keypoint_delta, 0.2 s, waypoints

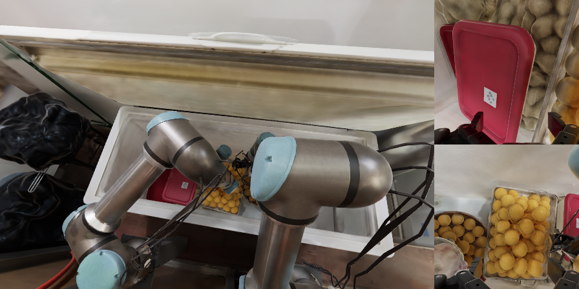R 70 1001 251, -26 95 -15, -96 -23 16, 87. L -193 1169 243, -55 77 -32, 83 53 -15, 88. Camera 1456, -6 92 38, 100 7 0

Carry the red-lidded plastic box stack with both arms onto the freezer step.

R478508503498502492491495495 L484489505514502496508513497
